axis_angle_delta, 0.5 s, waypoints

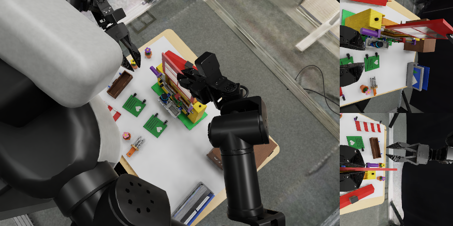R 353 2 354, -3 76 -64, 100 4 0, 6. L 269 167 242, -5 -80 -60, -99 -5 15, 23. Camera 117 -236 1142, 15 19 -97, 78 -62 0

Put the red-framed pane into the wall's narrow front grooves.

right position: 0.3 -0.1 -1.2; rotation: 0.34 0.84 0.42 0.1; gripper: 0.0
left position: 0.0 0.0 0.0; rotation: 0.65 0.54 0.54 0.1; gripper: 2.3
